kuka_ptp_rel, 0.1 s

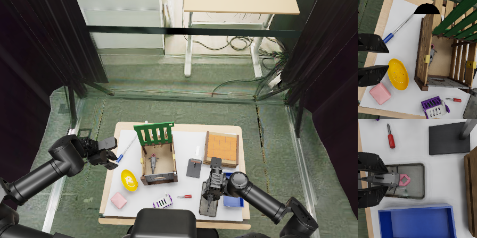R joints -24 -54 53 -115 -141 29 -83, 262 -193 74, -14 3 -99, -15 -99 0, 30. L joints -82 79 -90 -122 30 52 -54, 387 287 203, 7 -25 -97, -97 -26 0, 27. Camera 65 -44 1292, 47 2 -88, 4 -100 0

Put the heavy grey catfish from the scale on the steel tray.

R: PTP_REL {A1 -1.56, A2 -0.28, A3 2.45, A4 0.67, A5 0.64, A6 -0.49, A7 1.77}
R: GRIP(0.0)
L: GRIP(26.0)
